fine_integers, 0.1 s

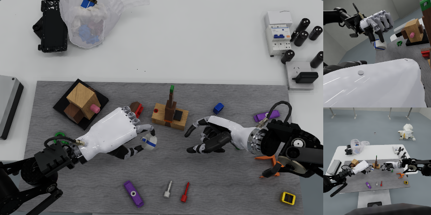R 356 -56 218, -12 99 -11, 84 4 -55, 46, tips -56 108 187, -62 175 204, -63 120 151, -83 124 141, -103 129 132. L 359 44 211, -11 -77 -63, 58 -56 59, 37, tips 36 109 188, 38 182 198, 43 127 147, 64 131 139, 85 135 132. Camera 150 3 977, 36 1 -93, 2 -100 0
35643,-5639,21770,-14639,-9041,-6495,4551,-5646,10768,18700,-6190,17511,20388,-6317,11977,15066,-8322,12432,14070,-10343,12938,13184,35922,4358,21056,21944,6503,-4550,3713,3597,10930,18783,3835,18232,19839,4302,12671,14671,6436,13135,13946,8547,13511,13242

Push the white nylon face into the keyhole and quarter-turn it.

35559,-4624,21787,-14584,-8978,-6505,5039,-5644,10795,18692,-6196,17472,20390,-6313,11977,15059,-8322,12432,14069,-10343,12938,13183,35578,3092,21399,21692,6156,-4632,0,3595,10906,18783,3835,18234,19838,4298,12671,14662,6435,13135,13946,8547,13511,13242
